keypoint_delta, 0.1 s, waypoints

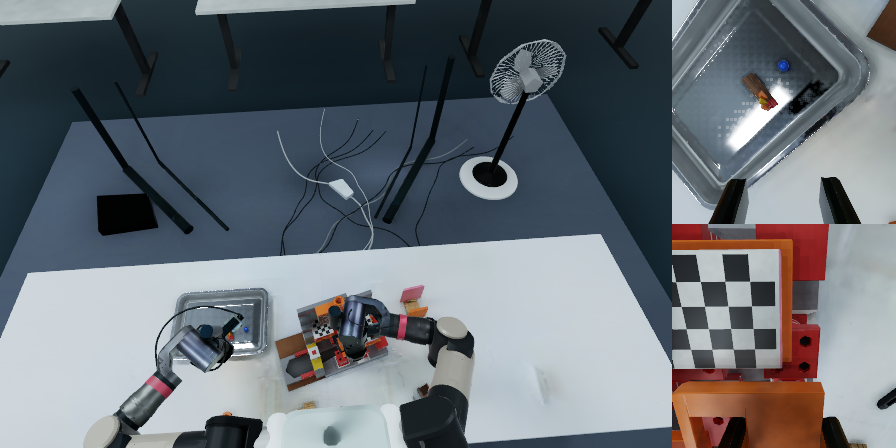R 31 1295 415, 0 100 -1, 34 -1 -94, 41. L -390 1257 413, -3 94 35, 76 25 -61, 45. Camera 1426, -1 82 57, 100 2 0

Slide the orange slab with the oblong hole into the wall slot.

R498507501515501462487501539 L499499500504502497497500502
